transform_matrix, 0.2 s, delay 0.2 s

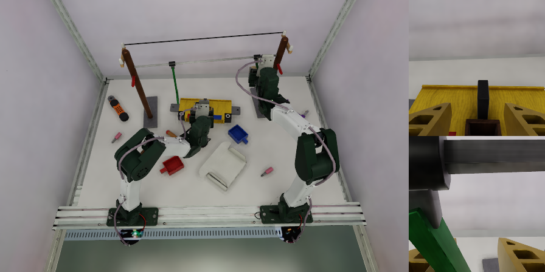R 531 -218 271, 98 -4 -20, -4 -100 1, 32. L 432 19 139, 98 -6 -18, -6 -100 0, 43. Camera -172 10 950, 50 0 -87, -1 -100 -1
right matrix: 0.200 -0.037 0.979 0.531 0.002 -0.999 -0.038 -0.218 0.980 0.009 -0.199 0.271; gripper: 0.032
left matrix: 0.176 -0.064 0.982 0.432 -0.015 -0.998 -0.062 0.019 0.984 -0.004 -0.177 0.139; gripper: 0.043

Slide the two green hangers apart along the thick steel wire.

right matrix: 0.189 -0.045 0.981 0.530 -0.006 -0.999 -0.045 -0.218 0.982 0.003 -0.189 0.275; gripper: 0.030
left matrix: 0.175 -0.070 0.982 0.444 -0.019 -0.998 -0.068 0.014 0.984 -0.007 -0.176 0.127; gripper: 0.044
